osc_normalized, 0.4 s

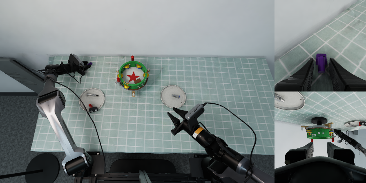R 223 -109 169, 69 59 -40, -65 76 0, 29. L 569 382 14, 57 -62 -55, -74 -68 0, 27. Camera 36 50 851, 39 1 -92, 2 -100 0

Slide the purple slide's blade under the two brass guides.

[0.000, 0.000, 0.000, 0.000, 0.000, 0.000, 0.40, -0.003, -0.001, 0.000, -0.005, -0.002, 0.000, 0.66]
